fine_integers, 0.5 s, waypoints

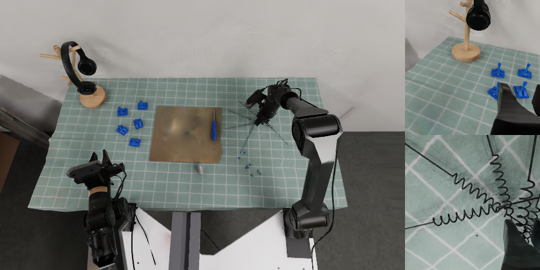R 400 -231 37, 1 0 -100, 74 -68 1, 18. L 169 355 206, 90 31 -31, 32 -95 -2, 26. Camera -39 16 910, 38 1 -92, 3 -100 0
40007,-23077,3697,28686,12622,127,1827,16934,35530,20612,-23536,-3774,-17106,2608

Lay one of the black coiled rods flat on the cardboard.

39800,-22854,3411,28585,12711,-83,416,16929,35530,20559,-23521,-3792,-17054,2616
